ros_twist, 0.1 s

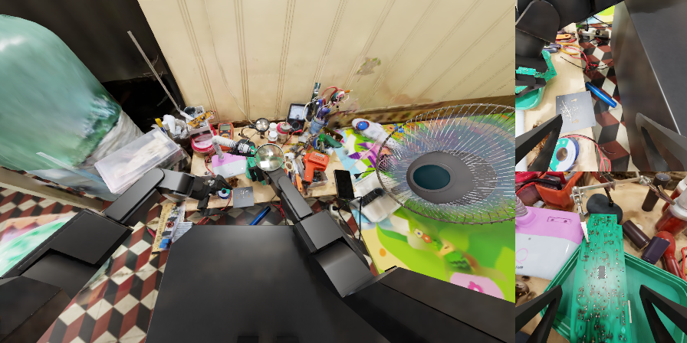R 586 14 52, 67 32 -66, 44 -90 1, 94. L 390 137 131, -7 -76 -65, -100 8 1, 92. Base. Camera 217 23 646, 50 0 -87, 0 -100 0

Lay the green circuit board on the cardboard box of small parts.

right_twist: {linear: {x: -0.016, y: 0.059, z: 0.009}, angular: {x: 0.00, y: -0.02, z: 0.16}}
right_gripper: {position: 0.095}
left_twist: {linear: {x: 0.000, y: 0.000, z: 0.000}, angular: {x: 0.00, y: 0.00, z: 0.00}}
left_gripper: {position: 0.092}
cmd_vel: {linear: {x: 0.000, y: 0.000}, angular: {z: 0.00}}
